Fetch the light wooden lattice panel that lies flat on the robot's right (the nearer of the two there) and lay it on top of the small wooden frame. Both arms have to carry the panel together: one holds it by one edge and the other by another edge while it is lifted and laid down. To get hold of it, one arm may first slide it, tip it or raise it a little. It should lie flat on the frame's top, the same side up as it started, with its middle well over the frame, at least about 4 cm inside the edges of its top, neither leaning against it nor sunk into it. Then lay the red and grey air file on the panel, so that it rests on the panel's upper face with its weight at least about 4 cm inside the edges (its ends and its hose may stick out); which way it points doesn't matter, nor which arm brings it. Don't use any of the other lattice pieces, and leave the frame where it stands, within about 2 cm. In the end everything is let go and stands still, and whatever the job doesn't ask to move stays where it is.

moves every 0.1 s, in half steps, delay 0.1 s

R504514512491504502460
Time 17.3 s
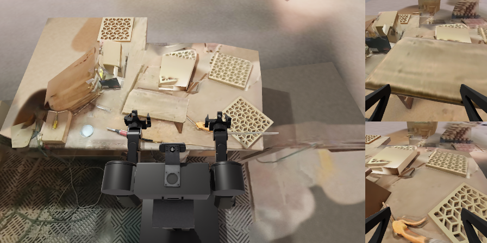C563 R548789408500535594600497501100e560801293 L436788410501536593600500499099e424801294

R510526525484510505460
R518546552472516507469
R521570568460522511490
R523586581453526514500
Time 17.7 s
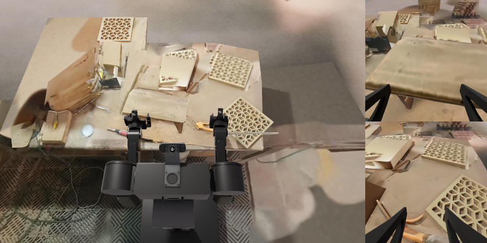C563 R551796415507552585600499492054e557801303 L436788410501536593600500499099e424801294

R526594584448528515500
R530598586448528515500
R529602584446528515500
R524600575447528514500
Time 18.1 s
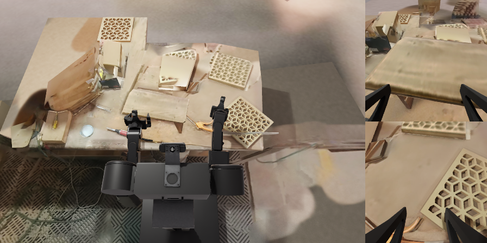C563 R557809430515575565597502474054e553797324 L436788410501536593600500499099e424801294

R516596569450524514500
R506578546462516513500e505444596
R504564528469512509500e508454571
R502542506482504504500
